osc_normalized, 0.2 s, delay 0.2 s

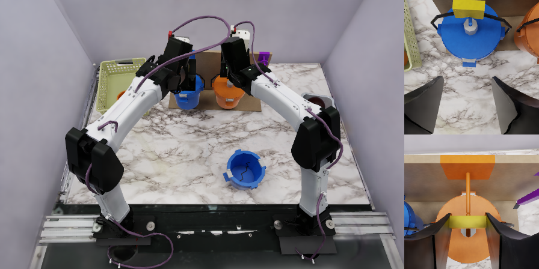R 527 -78 226, 88 -6 -46, -6 -100 1, 44. L 438 114 249, 76 -5 -65, -7 -100 -1, 66. Camera -109 44 852, 49 -1 -87, -1 -100 0

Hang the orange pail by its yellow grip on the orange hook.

[0.000, -0.001, 0.002, 0.000, 0.000, 0.000, 0.95, 0.000, 0.000, 0.000, 0.000, 0.000, 0.000, -0.48]
